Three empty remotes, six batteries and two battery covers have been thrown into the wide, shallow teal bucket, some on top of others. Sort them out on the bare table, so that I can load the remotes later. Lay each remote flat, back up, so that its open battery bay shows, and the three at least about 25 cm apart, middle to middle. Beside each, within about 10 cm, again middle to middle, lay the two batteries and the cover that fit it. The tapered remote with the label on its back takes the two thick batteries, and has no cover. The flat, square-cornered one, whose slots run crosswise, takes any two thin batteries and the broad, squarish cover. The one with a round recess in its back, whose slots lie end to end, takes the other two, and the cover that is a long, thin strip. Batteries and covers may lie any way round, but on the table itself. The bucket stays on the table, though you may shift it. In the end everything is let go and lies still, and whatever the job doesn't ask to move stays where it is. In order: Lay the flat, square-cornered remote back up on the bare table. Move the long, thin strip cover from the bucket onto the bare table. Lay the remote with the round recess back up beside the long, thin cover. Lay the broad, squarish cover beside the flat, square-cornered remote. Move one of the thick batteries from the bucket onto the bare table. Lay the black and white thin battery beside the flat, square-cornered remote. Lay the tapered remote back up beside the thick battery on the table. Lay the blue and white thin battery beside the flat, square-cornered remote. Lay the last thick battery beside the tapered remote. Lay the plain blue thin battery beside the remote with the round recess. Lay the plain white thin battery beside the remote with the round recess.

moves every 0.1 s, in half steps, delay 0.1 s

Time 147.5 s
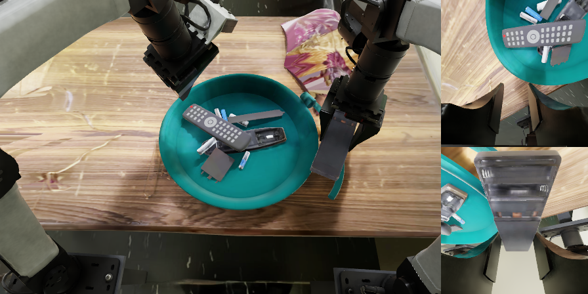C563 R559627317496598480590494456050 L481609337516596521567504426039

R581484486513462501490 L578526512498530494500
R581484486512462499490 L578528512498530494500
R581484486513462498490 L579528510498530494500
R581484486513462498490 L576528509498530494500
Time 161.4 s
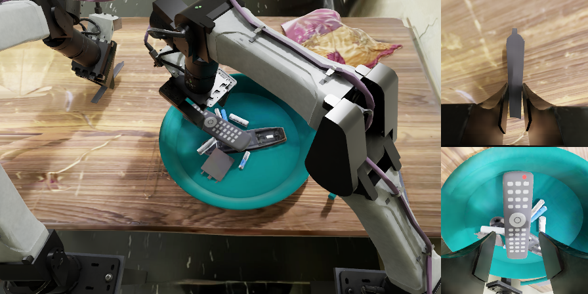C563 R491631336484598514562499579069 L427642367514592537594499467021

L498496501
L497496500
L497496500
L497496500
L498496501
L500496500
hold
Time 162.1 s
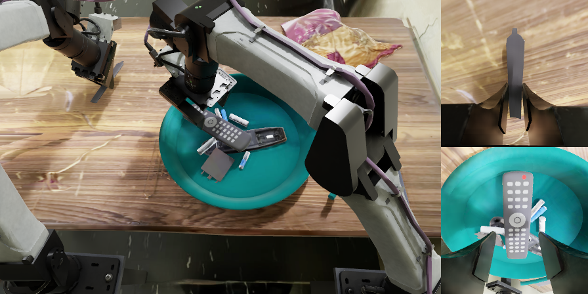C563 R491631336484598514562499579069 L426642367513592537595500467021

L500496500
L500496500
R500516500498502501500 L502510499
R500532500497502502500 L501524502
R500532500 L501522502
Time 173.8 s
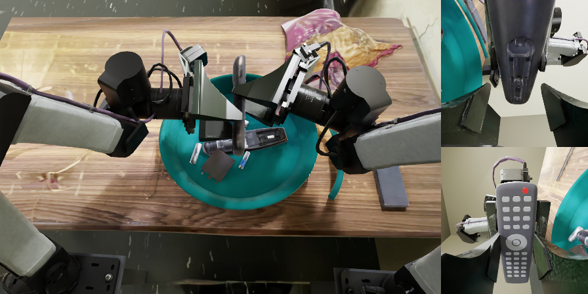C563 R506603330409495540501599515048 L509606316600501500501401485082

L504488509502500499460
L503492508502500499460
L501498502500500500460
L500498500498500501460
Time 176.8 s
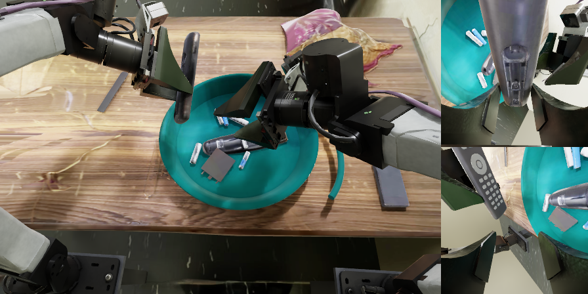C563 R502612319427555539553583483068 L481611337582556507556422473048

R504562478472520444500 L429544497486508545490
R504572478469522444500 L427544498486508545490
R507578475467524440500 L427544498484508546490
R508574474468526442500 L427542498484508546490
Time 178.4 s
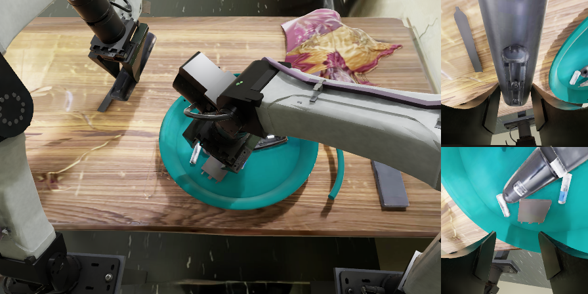C563 R494631313485595528582528450068 L445626357510599509595493469048

R523540488494504482500 L461570484484504519490
R522538486494504485500 L471570481483504515490
R518528487493502487500 L476560478484504509490
R515514489497502492500 L482558479485502506490
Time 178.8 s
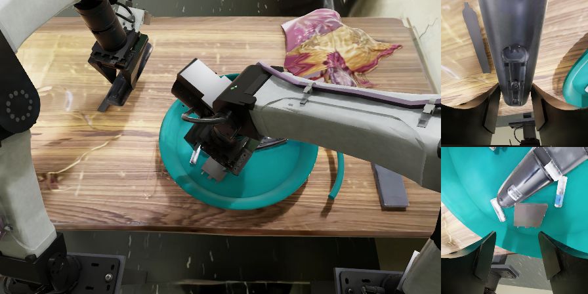C563 R496636312490596527582523448068 L442632358503600508595499468048

R508504494 L485556476484502505490
R503502498 L486556473484502505490
L486556473484502505490
L486556471482502503490
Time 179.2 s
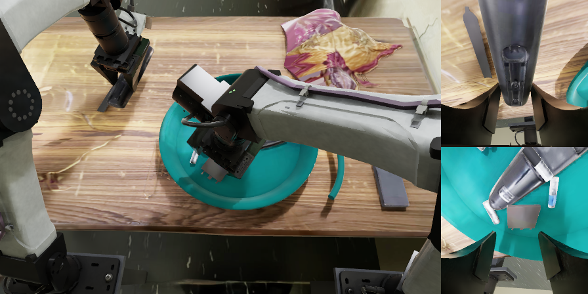C563 R497637311492596527582521447068 L441635359503600509595500468048

L487554472482502503490
L487552472482502503490
L488548469482502503490
L488542469482502503490
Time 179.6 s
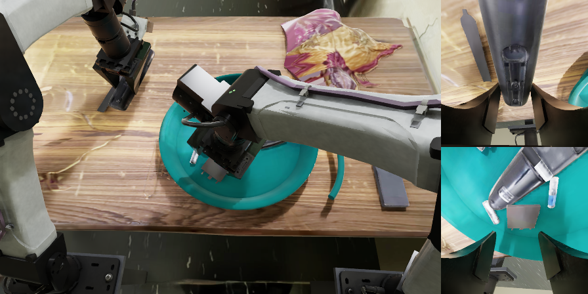C563 R497637311493596527582521447068 L441638359503600509595500468048

L487538468482502503490
L487536468482502503490
L487536468482502503490
L487536468481502504490
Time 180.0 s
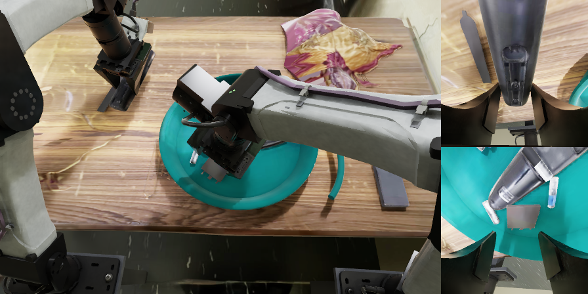C563 R497637311493596527582521447068 L441639359503600509595500468048

L489530471482502503490
L492520479487502502490
L494506482491502501490
L498496487
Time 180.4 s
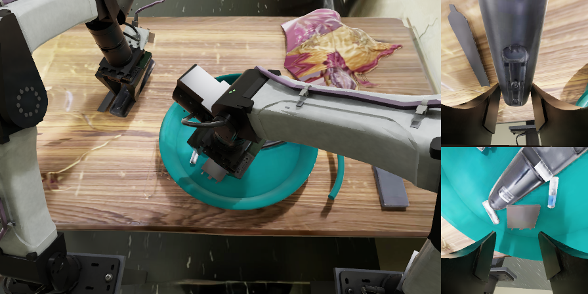C563 R497637311493596527582521447068 L440643357502600504595500467048

L499496488
L499496491
L499496496
hold
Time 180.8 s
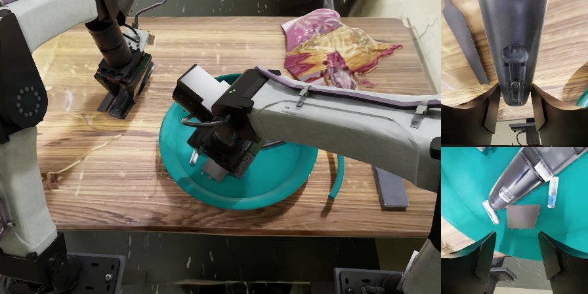C563 R497637311493596527582521447068 L440643356501600502594499467048

hold
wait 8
R501512502 L501508502
R502524503 L500518503
R502532503500502503500 L500524503
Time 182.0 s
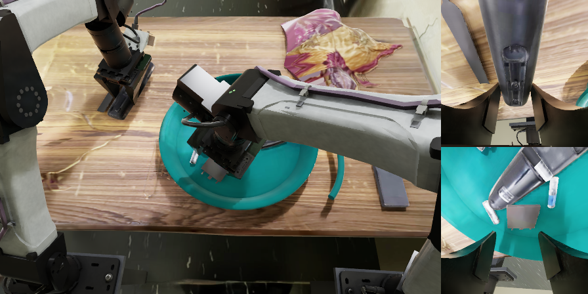C563 R497637311493596526582521447068 L440643355501600501594499467048

R503534500 L501524504
R501532504 L501526509
R497530507 L501526509
R499532508 L501530509
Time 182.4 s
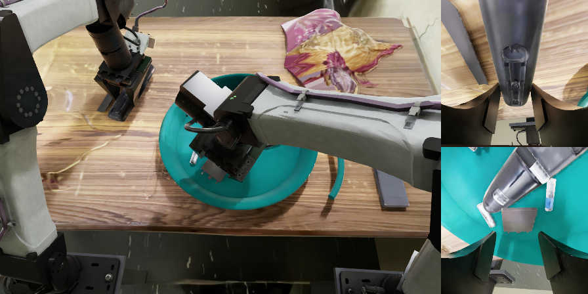C563 R497640311493596526582521447068 L440644355501600500594499467048

R502534506 L502530506
R502536506 L501530509
R502532506 L502532506
R499526506 L502528506
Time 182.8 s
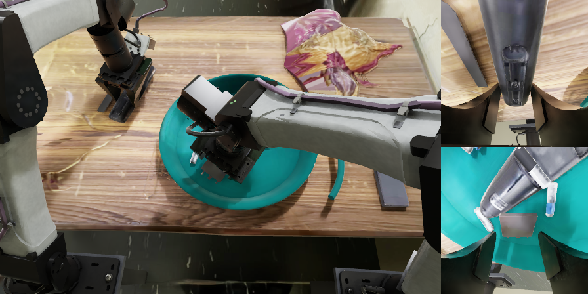C563 R498643311493596526582521447068 L440645355501600501594499467048

R501520504 L502526506
R501516504 L501522509
R502516503 L502522506
R502516503 L502520506
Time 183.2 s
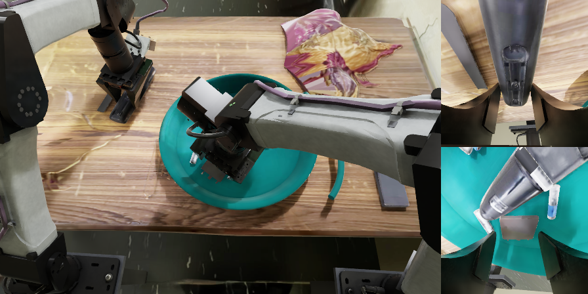C563 R497643312492596527582521447068 L440646355501600501594499467048

R504516502 L502520506
R503514500 L501518504
R499508498 L502512503
R496504498 L501504502
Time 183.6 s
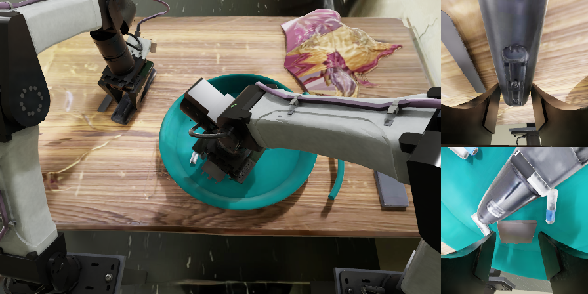C563 R498645312493596527582521446068 L440649355501600501594499467048

R497504500 L501500502
R497504500
hold
R499504498500502500460 L500498500500500500516
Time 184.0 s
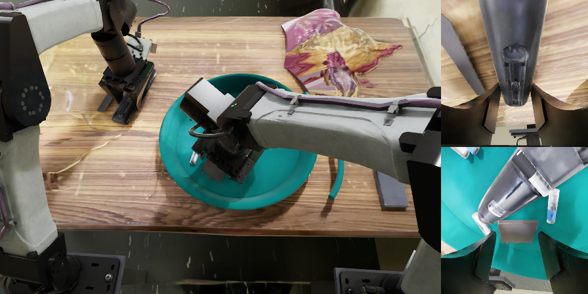C563 R498645312492596527582522447068 L440649356501600502594499467048

R500504497500502500460 L500498500500500500516
R503502498500502500460 L500498500500500500515
R503500498500502500460
R503500498500500500460
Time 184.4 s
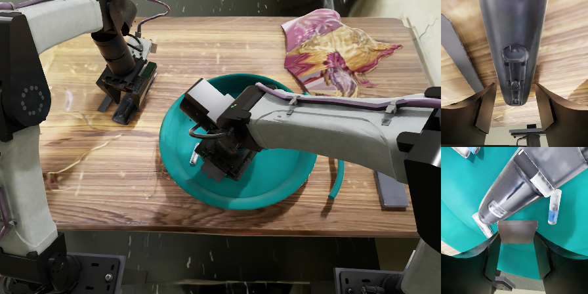C563 R497645312491596527582522447052 L440649356501600502594499467063

R503500498500500500460
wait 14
R504478495 L500476500
R506458491 L500456500
R506436488 L500434500
R505414486 L500420497
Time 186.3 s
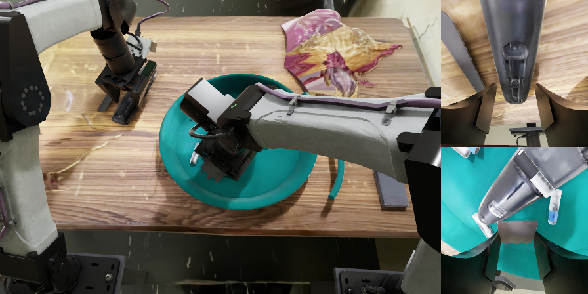C563 R498645312492596526582522447052 L440646356501600501594499467063

R514396485 L501410494
R516380491504500505490 L502404489500498500500
R534390493502496503490 L518406487502488499471
R551408492500492503490 L535414480502480499471
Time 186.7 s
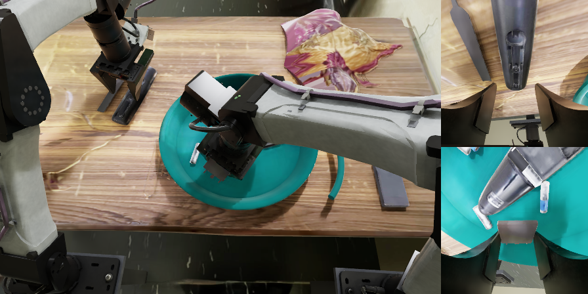C563 R500638310493597525582520447052 L440639357501600501594499467057

R569432497497490500490 L551430475502468499482
R578448495498488497490 L567442473500462500500
R582462487495484494490 L578454475502458499500
R580466484494482495490 L578460478502454499500
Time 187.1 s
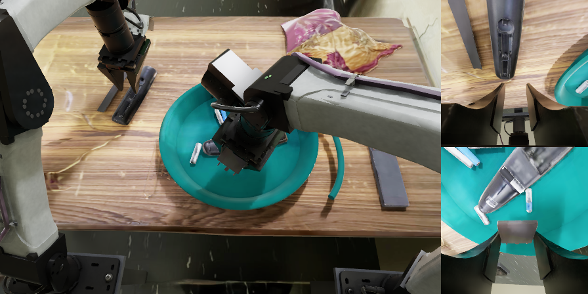C563 R508633312493597524583519448052 L446632355501600500598499479034

R579466487495482496490 L576470479502452499500
R579466490496482498490 L575472480502450499500
R578466488496482498490 L576476482502450499500
R575466488496480498490 L576480482502448499500
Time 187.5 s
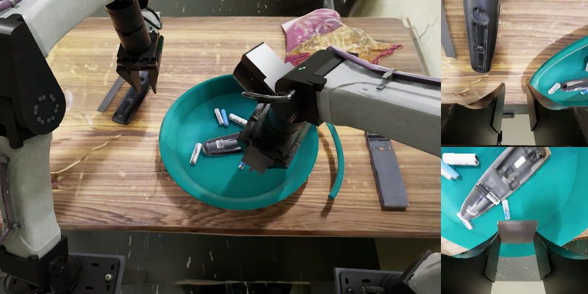C563 R522633312495598519587514452052 L459630352501600501600499501034

R575468485496480498490 L576484482502448499500
R575468485496480498490 L574486483500448500500
R575468485496480498490 L574486483499450498500
R575468485496480498490 L575488485499450498500
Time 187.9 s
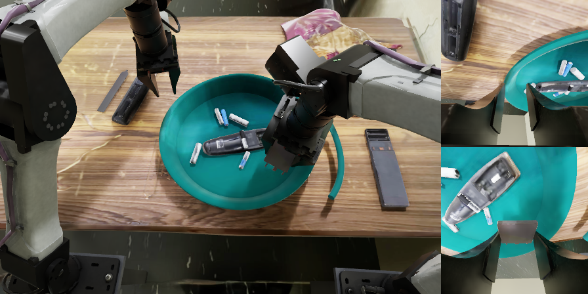C563 R533633313496599516590511457052 L470628350502600502597498523034

R575470485496480498490 L576498482496450501500
R574472483496480498490 L575504480494450502500
R573472482496480498490 L575508480494450502500
R573472482496478498490 L572510477494448502500
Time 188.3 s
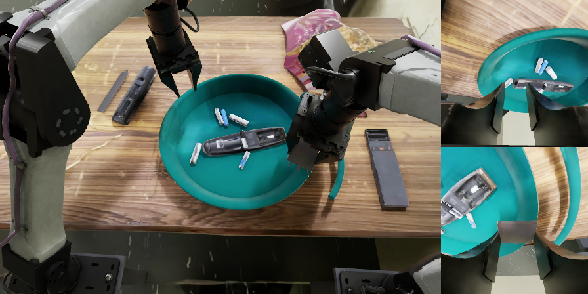C563 R544633314496599514592509461052 L481626349502600503591497540034

R573472482494478499490 L571508478494448502500
R573472482494478499490 L573506482494448502500
R572472480494478499490 L571506483494450502500
R571472478494478499490 L570508481494450502500
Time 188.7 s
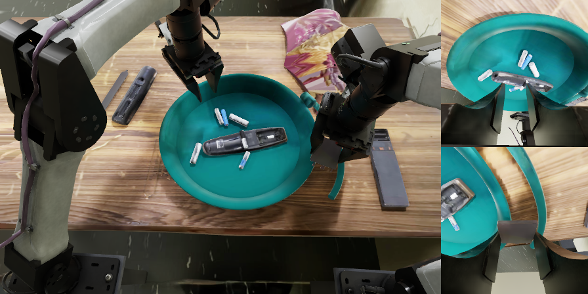C563 R557633314497599510594506467052 L493626347503600503579496561034

R569472479494478499490 L570510477492450503500
R569472479493478497490 L570512477492450503500
R569472479493478497490 L564528479492452503500
R570472481493478497490 L556542479491456504500
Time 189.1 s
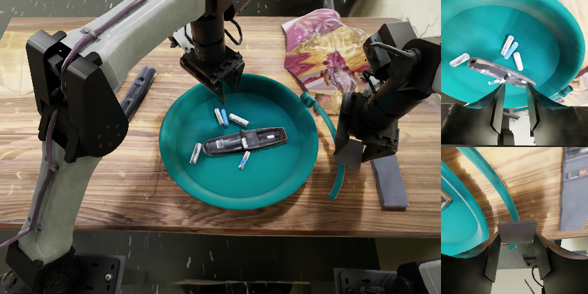C563 R568633314498600507596504473052 L505627345503600503565496576034

R570474484494478499490 L537560483492466506500
R568474488494478499490 L526572491495474504500
R566474489494478499490 L515556497497484502500
R564474493492478499490 L512536503500490500500
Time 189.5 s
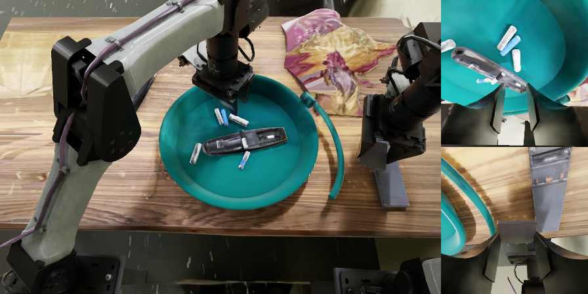C563 R580633313499600504598502479052 L507635342499600498555503584034

R566474496492478499490 L517512510505494496500
R566476496492480499490 L514510505503494498500
R569476492492480499490 L511510502
R569474492492480499490 L510510500
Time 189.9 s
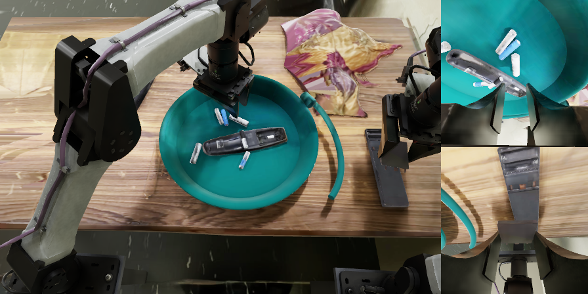C563 R590633314499600501599502484052 L508636343500600499553500585034

R570474494492478499490 L508510497
R570474494492478499490 L505510496
R569482492490480497490 L502508496
R566490489490480497490 L502504499
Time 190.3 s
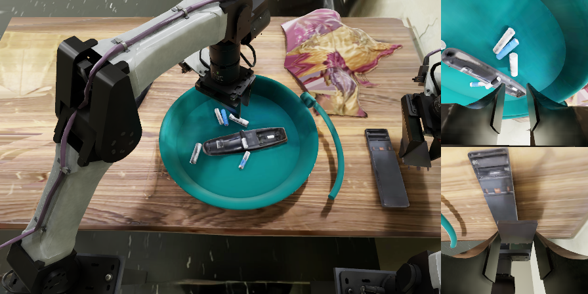C563 R602634314498600499600502491052 L510637343501600500552500586034

R555502490490482497490 L500504500
R545508490492484496490
R535508497495488494490
R527498503500490493490
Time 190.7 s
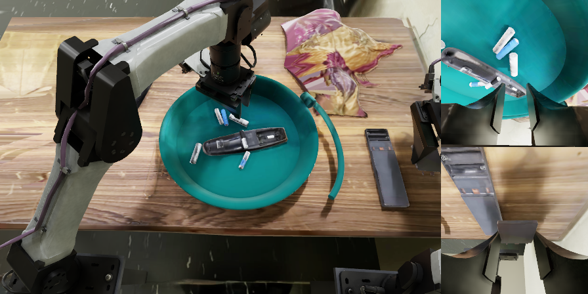C563 R608638313497600494600503497052 L510637343501600500551500586034

R520500503500494493490
R514504499501496494490
R514508495498496494490
R513508493496496495490
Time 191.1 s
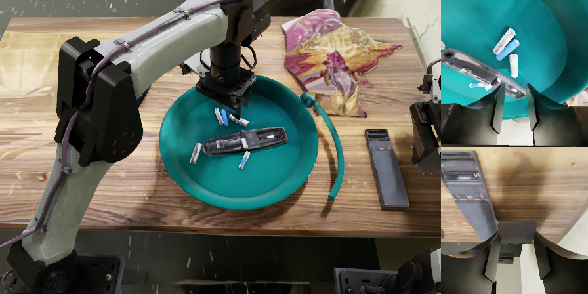C563 R609640314498600495600502499052 L510637343500600500551500586034

R513508493496498495490
R511508495
R511506492
R510500493
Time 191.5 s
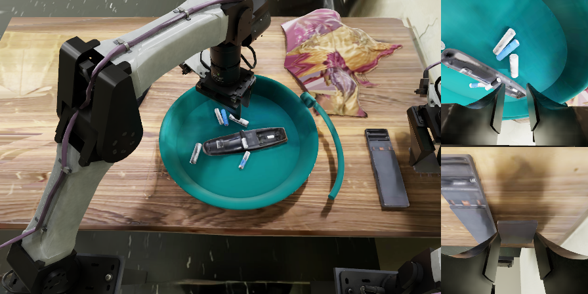C563 R609643314498600495600502499052 L510637343500600500551500586034

R510494493
R509490491
R509490491
R507490490496498495490
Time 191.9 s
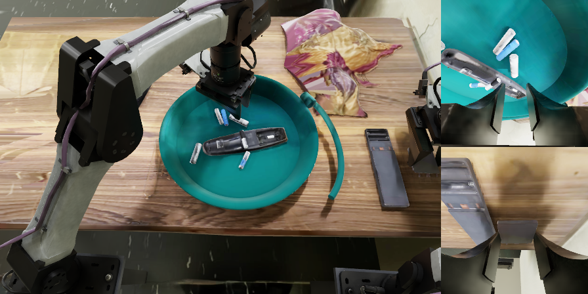C563 R610644314498600496600502499052 L510637343500600500551500586034

R507490490
R506490491
R501490492
R500492493
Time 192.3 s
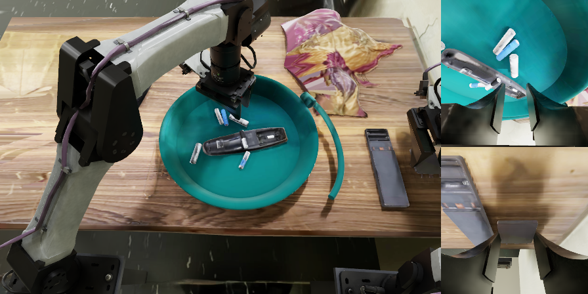C563 R611644314500600495600500500052 L510637343500600500551500586034

R498492494
R498492497
R499492498
R498494501
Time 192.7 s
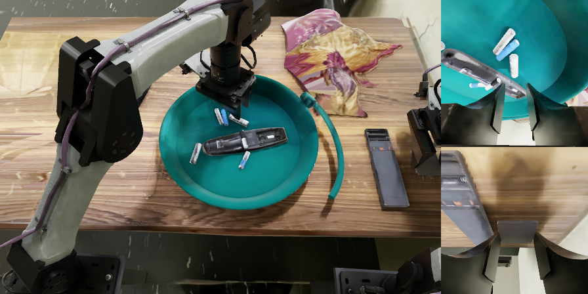C563 R611644313500600493600500500052 L510637343500600500551500586034

R500494503
R500494503
R501494504
R500496503
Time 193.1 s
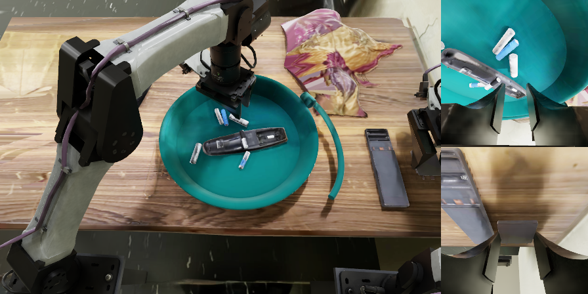C563 R611643313500600493600500500052 L510637343500600500551500586034

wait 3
R500514503 L499514498
R500528503 L499528498
R500528503 L499528498
R501534504 L499532498500498500500
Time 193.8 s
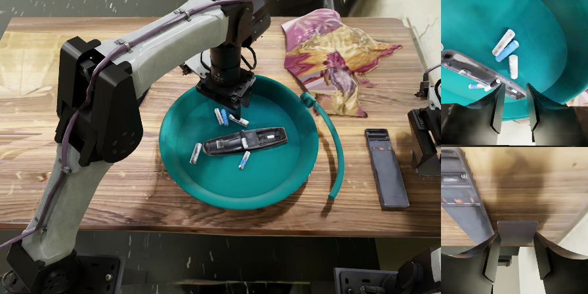C563 R610644312500600493600500500052 L509639343500600499551501586034

R501536509 L501530502
R501540509 L500532500
R500540507 L501524502
R500536507 L501520502502496499500
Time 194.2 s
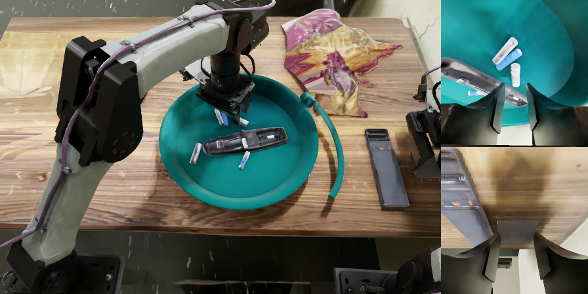C563 R611645312500600494600500500052 L509643342500600499551501586034

R502532506 L501520502
R501530504 L499524498
R500530503 L499526498
R498526501 L499522498
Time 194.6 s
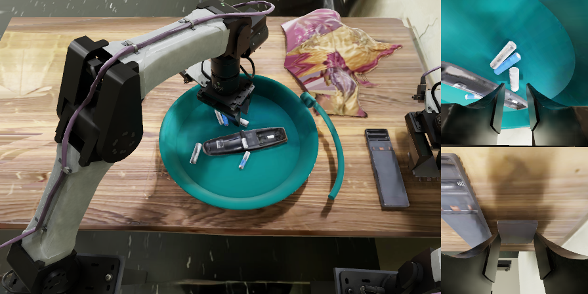C563 R611647313500600494600500500052 L509645343500600499551501586034

R500516503 L500516500
R501506504 L500512500
L499512498
L498512497
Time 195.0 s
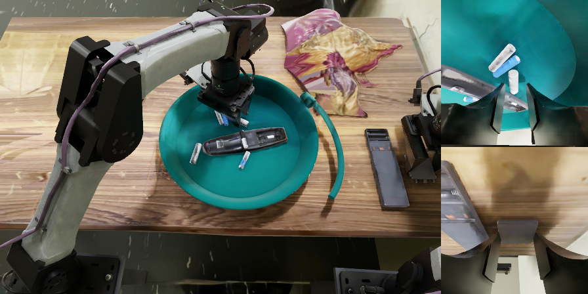C563 R611649313500600494600500500052 L510646343500600500551500586034

L498512497
L498508497
hold
hold
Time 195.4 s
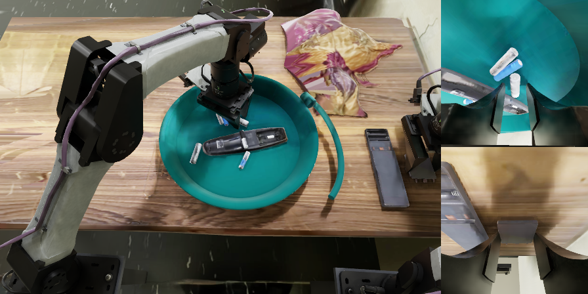C563 R611649313500600494600500500052 L509648342500600499550501587034

R499498498498500501514 L500498500500500500466
R499498498498500501514 L500498500500500500466
R499498498498500501513 L499498498500500500483
L499498498500500500487
